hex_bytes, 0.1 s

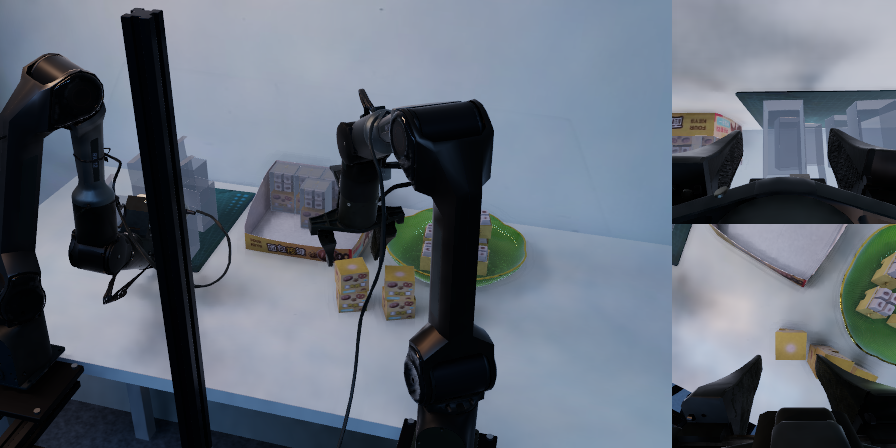R 26 693 1055, -6 98 19, 97 1 25, 66. L -296 746 1147, 20 53 83, -97 -2 25, 70. Camera 803, 0 52 86, 100 0 0

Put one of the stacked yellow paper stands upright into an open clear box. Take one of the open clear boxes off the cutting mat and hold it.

7FF7FE86F80080080055F7FC80289E7FB7FA8054ED
